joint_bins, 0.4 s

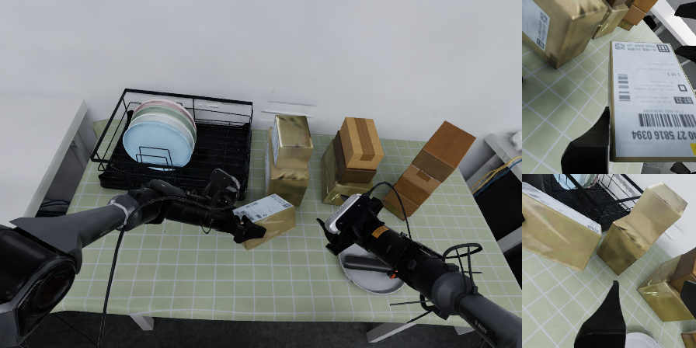R joints -7 74 -23 -64 -25 20, 324 -258 193, 78 29 -55, 54 -76 36, 70. L joints -29 117 -72 -83 45 77, 327 -77 150, 2 -83 -56, -77 -37 52, 76. Camera 0 4 765, 60 -16 -79, -12 -99 11

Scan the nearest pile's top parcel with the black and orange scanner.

142 122 126 151 169 166 179 121 121 137 137 118 119 91
